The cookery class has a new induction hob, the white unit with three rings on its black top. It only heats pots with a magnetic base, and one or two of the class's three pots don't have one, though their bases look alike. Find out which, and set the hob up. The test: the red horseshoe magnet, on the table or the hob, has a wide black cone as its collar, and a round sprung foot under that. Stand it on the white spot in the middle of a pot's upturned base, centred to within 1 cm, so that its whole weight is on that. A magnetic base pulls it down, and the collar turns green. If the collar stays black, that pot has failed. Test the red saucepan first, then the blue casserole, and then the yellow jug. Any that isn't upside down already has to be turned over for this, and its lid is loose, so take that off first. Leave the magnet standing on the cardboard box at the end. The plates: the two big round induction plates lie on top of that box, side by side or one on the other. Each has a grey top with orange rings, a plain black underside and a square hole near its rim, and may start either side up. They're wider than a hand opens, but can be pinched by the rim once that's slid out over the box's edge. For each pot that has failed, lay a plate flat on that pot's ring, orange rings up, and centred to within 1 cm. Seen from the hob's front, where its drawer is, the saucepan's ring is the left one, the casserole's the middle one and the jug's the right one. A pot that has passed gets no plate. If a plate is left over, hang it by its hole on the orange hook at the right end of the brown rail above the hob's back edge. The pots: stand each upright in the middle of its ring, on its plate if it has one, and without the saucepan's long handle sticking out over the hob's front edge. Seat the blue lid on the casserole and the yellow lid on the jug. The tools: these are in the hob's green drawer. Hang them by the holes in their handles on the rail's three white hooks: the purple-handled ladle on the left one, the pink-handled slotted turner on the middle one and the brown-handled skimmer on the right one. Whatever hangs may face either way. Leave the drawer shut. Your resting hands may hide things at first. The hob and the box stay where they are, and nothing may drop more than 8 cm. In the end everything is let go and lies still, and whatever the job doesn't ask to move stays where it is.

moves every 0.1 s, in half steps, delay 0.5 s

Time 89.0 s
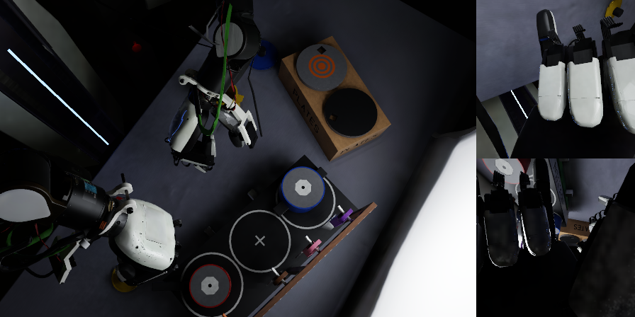C574 R456656255467589531409461517090 L493682306515598512420519443067

R506496503514506502500 L504506553504492513506
R503496508518504505500 L502510555504492515505
R503496508518506505500 L501512559506492517500
R503496505514506504500 L509508552504490513500
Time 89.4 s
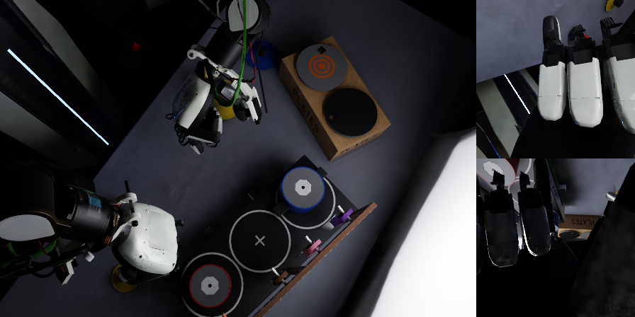C574 R456655258465583544412455515090 L493680317505599514421512439086

R503498505510504503500 L507506535503492508500
R504498503508502501500 L504504529503496507500
R503498505508502501500 L503504523501496506500
R502498502506502501500 L503504521501496506500
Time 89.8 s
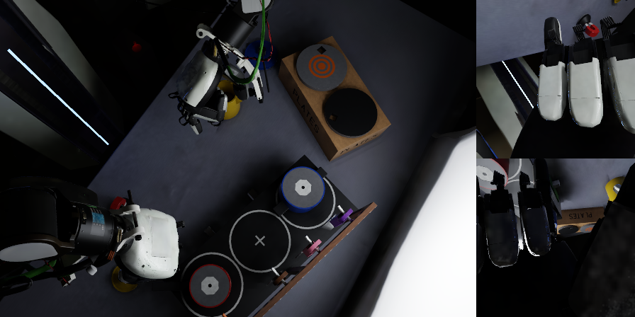C574 R456655259464576554414451513090 L493682328494599516423506437090

R504498503504502501500 L503504519501496506500
R504498503504500501500 L502502514
R504498503504500501500 L502502514501498504500
L502502512
